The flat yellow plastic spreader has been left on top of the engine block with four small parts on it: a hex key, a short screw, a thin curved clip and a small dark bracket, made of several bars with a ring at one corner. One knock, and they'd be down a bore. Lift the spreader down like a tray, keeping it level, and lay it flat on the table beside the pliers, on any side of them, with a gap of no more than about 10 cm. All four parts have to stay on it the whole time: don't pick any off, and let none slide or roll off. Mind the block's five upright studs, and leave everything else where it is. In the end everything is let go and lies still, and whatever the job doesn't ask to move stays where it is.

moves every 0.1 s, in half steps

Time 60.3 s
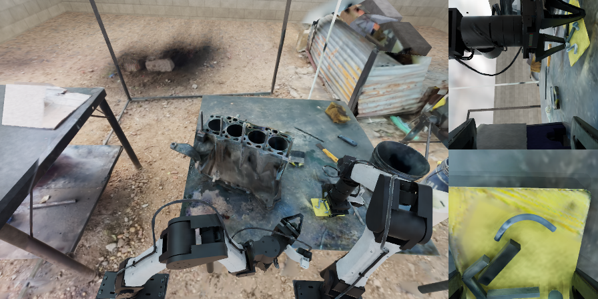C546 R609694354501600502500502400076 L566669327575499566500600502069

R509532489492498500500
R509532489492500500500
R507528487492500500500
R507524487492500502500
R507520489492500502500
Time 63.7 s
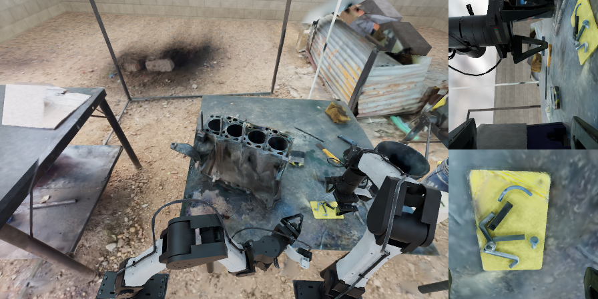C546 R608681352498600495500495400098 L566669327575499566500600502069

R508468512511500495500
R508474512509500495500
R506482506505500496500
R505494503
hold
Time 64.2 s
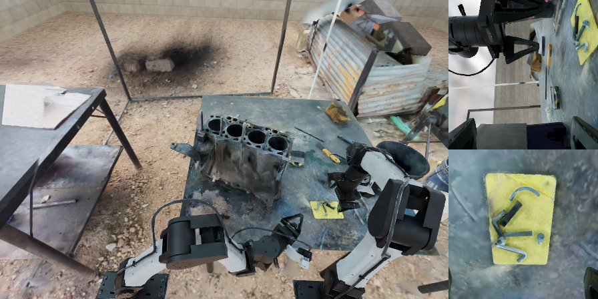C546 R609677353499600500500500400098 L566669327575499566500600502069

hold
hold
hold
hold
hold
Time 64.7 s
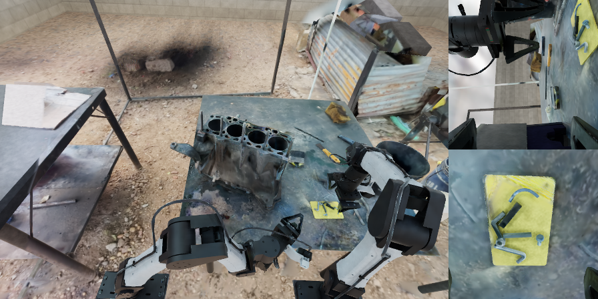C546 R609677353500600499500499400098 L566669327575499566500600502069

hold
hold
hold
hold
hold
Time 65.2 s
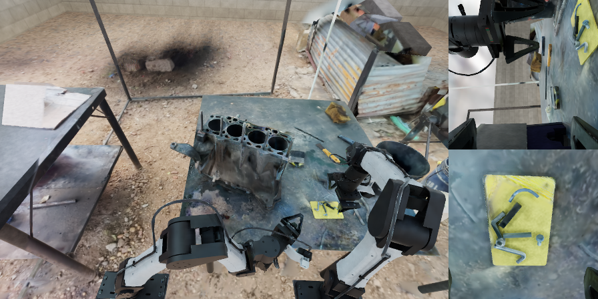C546 R609677353500600499500499400098 L566669327575499566500600502069

hold
hold
hold
hold
hold
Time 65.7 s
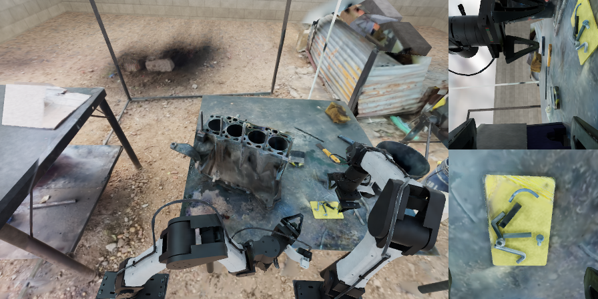C546 R609677353500600499500499400098 L566669327575499566500600502069

done
